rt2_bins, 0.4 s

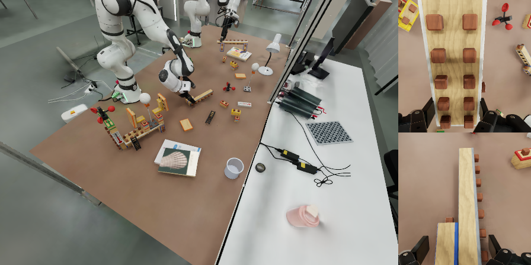R 431 -353 42, 26 54 -80, 90 -44 0, 85. L 405 227 240, -1 -52 -86, 13 -85 51, 64. Camera 865 -1173 860, -23 55 -80, 89 46 6

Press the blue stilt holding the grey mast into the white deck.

0 131 135 117 128 128 128 11 128 128 128 128 128 128 186
